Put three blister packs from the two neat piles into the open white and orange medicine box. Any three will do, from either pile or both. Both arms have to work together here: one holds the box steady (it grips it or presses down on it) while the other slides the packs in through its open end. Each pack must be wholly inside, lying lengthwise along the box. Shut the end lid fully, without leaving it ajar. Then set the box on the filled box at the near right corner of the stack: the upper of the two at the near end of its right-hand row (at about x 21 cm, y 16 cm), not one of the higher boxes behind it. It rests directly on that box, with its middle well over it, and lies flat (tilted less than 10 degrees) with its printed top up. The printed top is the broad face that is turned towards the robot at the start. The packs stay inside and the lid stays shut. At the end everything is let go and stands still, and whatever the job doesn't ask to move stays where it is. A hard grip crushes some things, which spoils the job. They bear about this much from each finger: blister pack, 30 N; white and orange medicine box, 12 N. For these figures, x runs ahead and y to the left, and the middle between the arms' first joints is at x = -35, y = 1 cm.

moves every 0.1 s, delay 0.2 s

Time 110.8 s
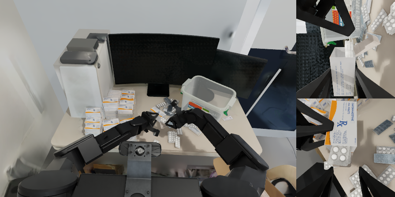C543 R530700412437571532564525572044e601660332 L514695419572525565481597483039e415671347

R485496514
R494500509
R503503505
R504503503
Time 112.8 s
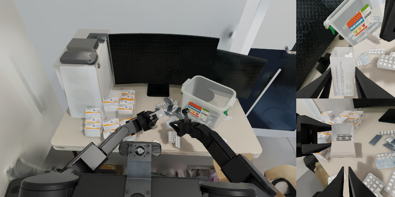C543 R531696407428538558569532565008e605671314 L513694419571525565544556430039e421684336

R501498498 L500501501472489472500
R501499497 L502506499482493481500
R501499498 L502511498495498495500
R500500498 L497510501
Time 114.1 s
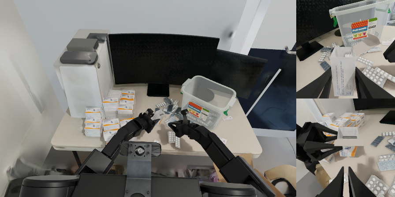C543 R529696407427536559569532565008e604673313 L514696419571525566564517425039e429690330

hold
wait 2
R491488509
R481476519
R477467523
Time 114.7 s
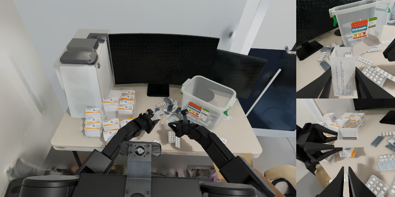C543 R529697407428537559569532565008e604672314 L514697419571525566564516425039e428691329

R480464522503498502500
R487481519
R486489520
R482495521
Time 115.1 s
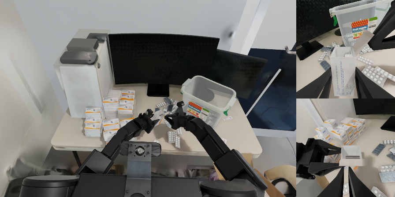C543 R524688414428536559569532565008e600672320 L513697419571525566564517425039e428691329

R482501519499499500500
R487507514
R492509511
R495512506
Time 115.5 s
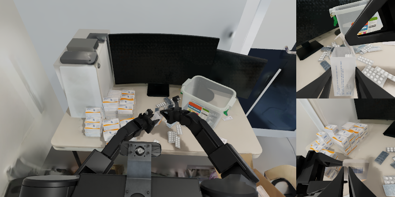C543 R518685419426534558568532566008e595672326 L513697419571525566564517425039e428691329

R496513503
R496510502
R497510501
R498507502
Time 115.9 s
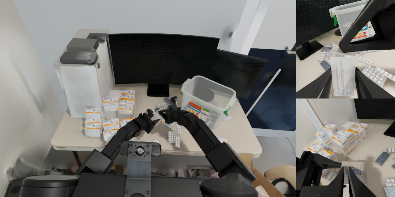C543 R516687421427534559568532566008e594672327 L513697419571525566564517425039e428691329

R498507502
R508498498
R519488493
R516488494
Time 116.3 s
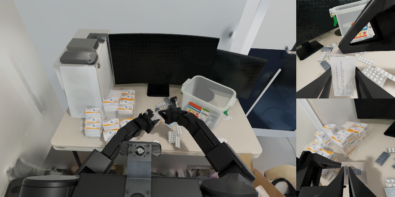C543 R516688421427535558568532566008e594672327 L513697419571525566564517425039e428691329

R514493499e507500493
R505501501e500503497
R502502500
hold
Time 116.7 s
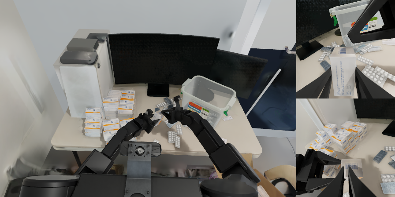C543 R520685419427536558568532566008e596671326 L513697419571525566564517425039e428691329

hold
R514500494499501500540
R529498489500500500540
R547504481494507494530 L496499498498497494500
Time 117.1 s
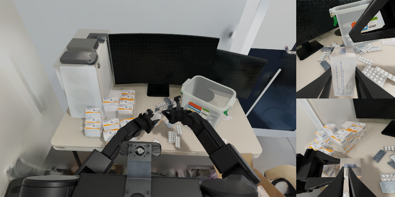C543 R521685419427535558568532566014e598671324 L513697419571525566564517425039e428691329

R562511482488515487511 L491497496497494488500
R542513476485516484500 L486500489496490480500
R522515478483518482500 L484496486496487474500
R507512480484518482500 L484495481495485469500
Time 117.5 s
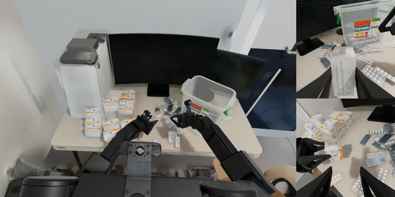C543 R536689413437548561577533554049e605670316 L511699419570523568567510427039e428692327

R499515481482517483500 L482493480495484466500
R494521484481516484500 L479493479495483466500
R495521490483517483500e473501533 L477493480495482467500
R497530494487514486500e475503526 L478492479495482466500
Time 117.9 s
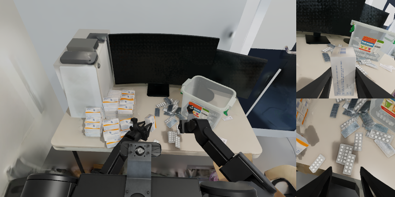C543 R548701403479582553598517511049e604670317 L501701412557502582579469447039e434701306

R495542497489510490500 L479492478496482466500
R500544499492506494500 L483492482497486474500e515503472
R498537502497502498500 L487493487498489481500e503501484
R500527500 L489490490500493486500
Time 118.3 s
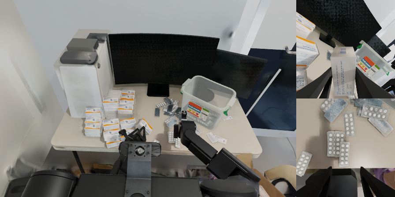C543 R547713400502592539600501492049e596672325 L491701404531491595565430472039e444705288

R500524496496501500500 L489492489499492484500
R501513499 L490495488498491483500
R501506501 L489495489498491482500e502500489
R500504500e501496504 L487493491499490483500e494500494
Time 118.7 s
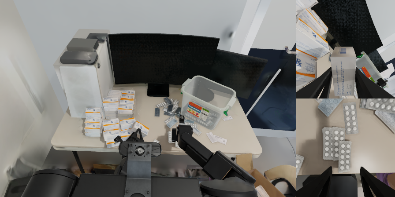C543 R546721400503592538600500492049e593675325 L486701399518490598551416482039e446706281

R500504500e501495505 L490493490500494487500
R503502501 L491496490498493484500
R505498504 L492497490498491483500e505499491
R504497505 L489497494499490482500e500500497
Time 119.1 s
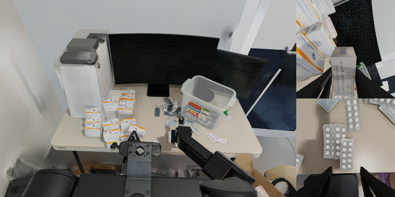C543 R545723399502593537600501492049e592675325 L481702396504493600533406492039e447705277

R502498503 L490498496500494486500
L487503500499494487500
L486506503499493489500e493501507
L490506506499494491500e486501513
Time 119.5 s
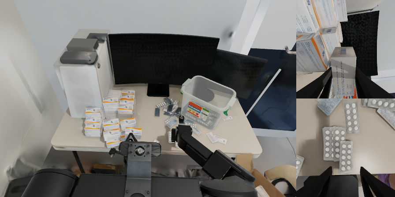C543 R545722400502593537600501491049e592674326 L478704393493498600514401499039e448705275

L497504510501499496500
L499500510
L500500507e496500509
L501498505e496500507
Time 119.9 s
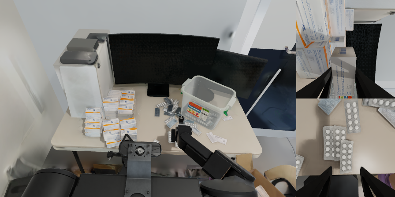C543 R545723400502593537600501491049e592674326 L472707394484501599501400501039e445705276

L502496505
L501496505
L501496505
L500497504
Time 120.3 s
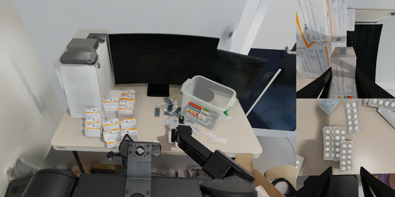C543 R545723400502593537600501491049e592674326 L472707394484502599500400502039e445705277

L500499502
hold
hold
hold
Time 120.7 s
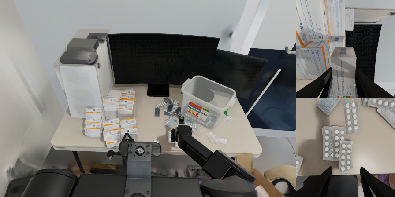C543 R545723400502593537600501491049e593674326 L472706395484501599499400501039e445705278

hold
L499503504499500501500
L498506507498501502500
L498505506e484500512
L497505504e482500512
L500505504
L500507504
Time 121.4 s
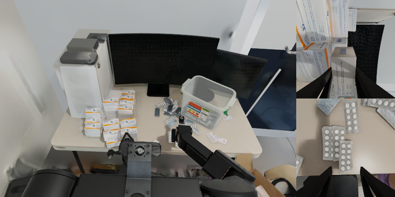C543 R545723400502593537600501491049e593674326 L472708397484503599500400503039e442706281

L501506502
L501506501e491499508
L500504502e488499510
L500501505
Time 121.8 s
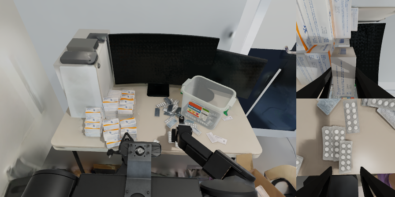C543 R545723400502593537600501491049e593674326 L471710398484503599501400503039e439705284

L500501503
L502502501
L502501500
L502500500e496499503
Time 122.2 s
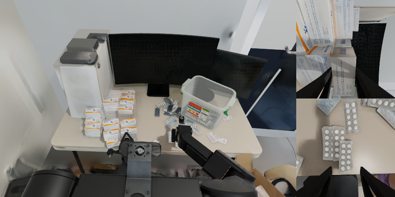C543 R545723400502593537600501491049e593674326 L471711400485502599502400502039e436705287

L502500500500500500518e496499503
L501499500500501501518
L499501499500500501511
hold
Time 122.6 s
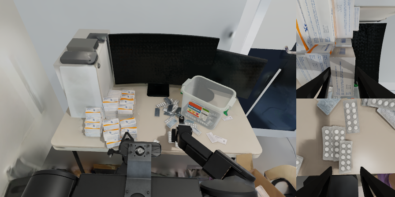C543 R545723400502593537600501491049e593674326 L472711400485502599501400503050e435705287

hold
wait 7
L505500488
L510499475
L516500479
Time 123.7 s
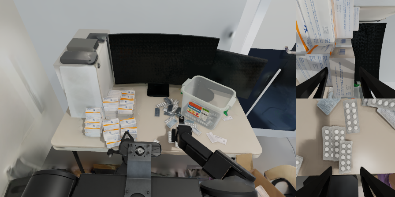C543 R545723400502593537600501491049e593674326 L471711400485502599502400502056e435705287

L519495491
L519478505
L520469509502500497500e508500516
L509469516504500497500e500499522
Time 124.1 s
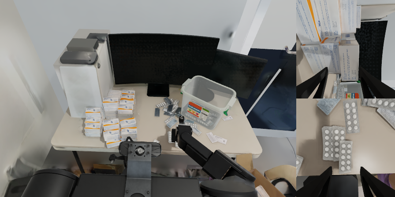C543 R545723400502593537600501491049e593674326 L475714393485505599505400506056e436705283

L500477522504501497500
L493490519
L492495515
L496498510
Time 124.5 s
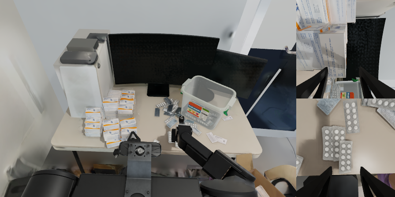C543 R545723400502593537600501491049e593674326 L480707397485503599503400504056e438705288

L496498508e492498512
L497498506e492498510
L498496505
L503496488
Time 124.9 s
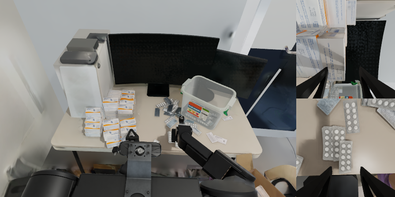C543 R545723400502593537600501491049e593674326 L477706400484503599501400503056e437705291

L506495473
L501485461
L493473459
L485462471503500498500
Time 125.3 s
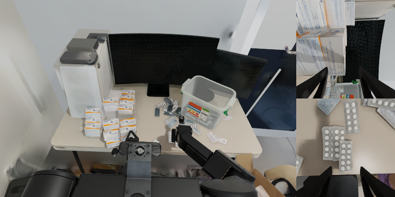C543 R545723400502593537600501491049e593674326 L478707395484504599503400505056e434705289

L485460482504500498500
L491473491503500498500
L496485495502500497500
L499495497
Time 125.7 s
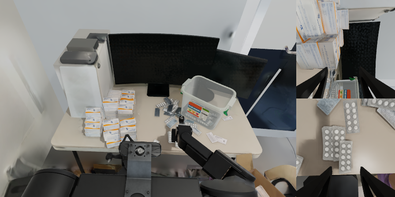C543 R545723400502593537600501491049e593674326 L473698386485504599504400505056e430704280

L500497497
L500496498
L500496498
L500497498
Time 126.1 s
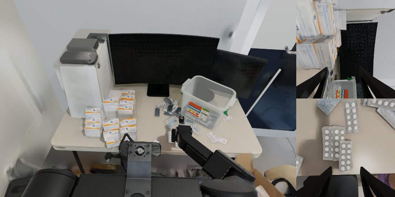C543 R545723400502593537600501491049e593674326 L473696385485503599504400504056e429704279

L499498499
hold
hold
hold
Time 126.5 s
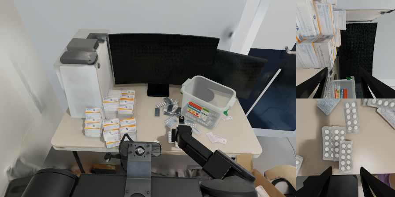C543 R545723400502593537600501491049e593674326 L473696385485504599502400504056e429704279

hold
R501505498498500506495
R502510497496501513495
R509512497496503515500
R512520492494503514500
R508521491494503512500
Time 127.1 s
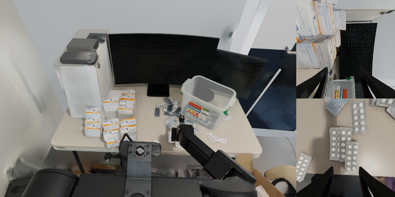C543 R543723401490593536599514493045e594675324 L473696385485504599502400504056e429704279

R505518494495503509500
R503516495496502507500
R502515494497502506500
R501515494497502504500
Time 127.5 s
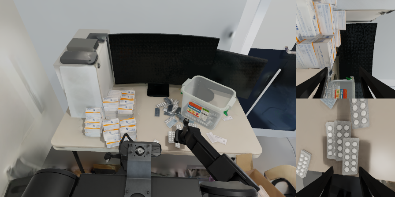C543 R545727399475592531595529491045e595677319 L473695385485504599502400504056e429704279

R500515494497501502500
R499513495
R499511495
R498510494
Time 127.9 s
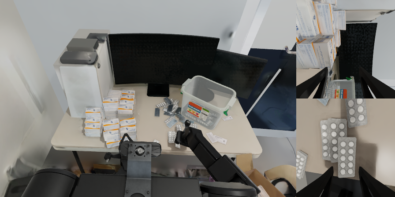C543 R546731399472591530594532490045e595678318 L473695385485504599502400504056e429704279

R497509494
R497508494
R497507495
R496507495
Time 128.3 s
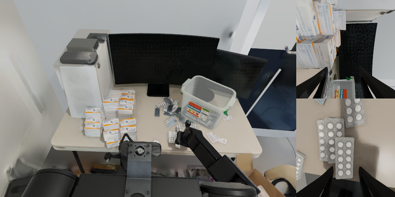C543 R546731399473591530594532490045e595678317 L473695385485504599502400504056e429704279

R496506496
R495503498
R496501499
R498500500
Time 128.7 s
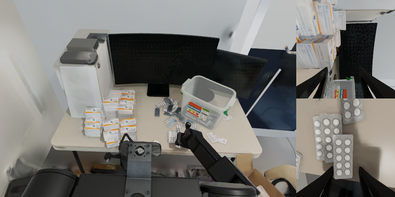C543 R547733398472592529594532489045e595679317 L473695385485504599502400504056e429704279

hold
hold
hold
hold
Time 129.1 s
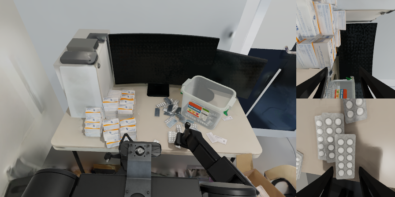C543 R546733398472591529594533489045e595679317 L473695385485504599502400504056e429704279

R500500500500500500495
R499501500501500500495
R499501500501500499492
R500502499500500499492
R499501500500499499492
R500501500500499499492
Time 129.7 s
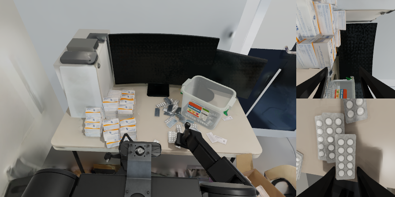C543 R545734398472591530594533489036e594679316 L473695385485504599502400504056e429704279

R500501500500500499495
R501500500500500499495
R500500501500500500506
R503495502
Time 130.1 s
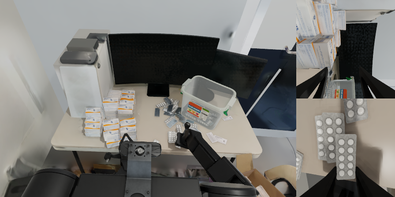C543 R545734398472591530594533489033e594679316 L473695385485504599502400504056e429704279

R506491502501500499500
R510491502501500494500
R514492502500499489500
R513493504500497486500
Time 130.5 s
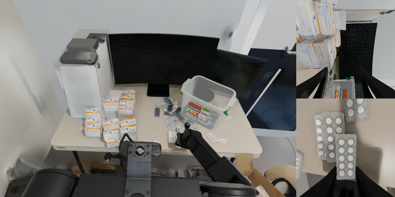C543 R546734397473592529594531488033e594679317 L473695385485504599502400504056e429704279

R517494505501498483500
R517495505501498483500
R515497505500497484500
R512498506501498489500
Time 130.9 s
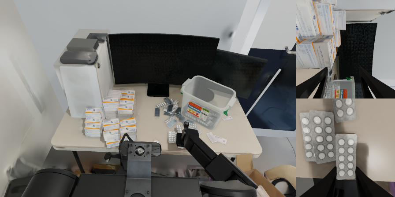C543 R550734397491596526599512489033e594677321 L473695385485504599502400504056e429704279

R510501506502500494500
R507503502501500497500
R505504499
R505502500
